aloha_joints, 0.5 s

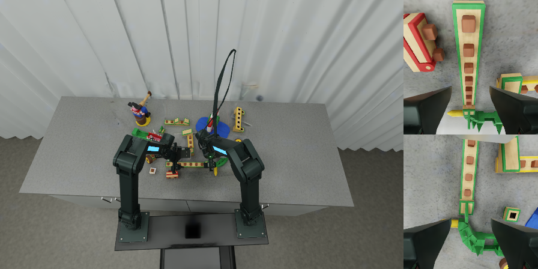R joints 29 110 63 -35 2 117, 303 -83 99, 7 4 -100, 100 4 7, 60. L joints -21 120 56 -12 26 69, 308 56 48, -1 -48 -88, 100 -4 1, 57. Camera -93 -45 1137, 46 -1 -89, -3 -100 -1
[-0.370, 2.102, 0.983, -0.214, 0.453, 1.206, 0.66, 0.509, 1.923, 1.097, -0.611, 0.034, 2.043, 0.70]

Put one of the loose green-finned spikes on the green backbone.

[-0.372, 2.097, 0.972, -0.205, 0.482, 1.209, 0.67, 0.516, 2.036, 1.137, -0.626, 0.040, 2.132, 0.69]
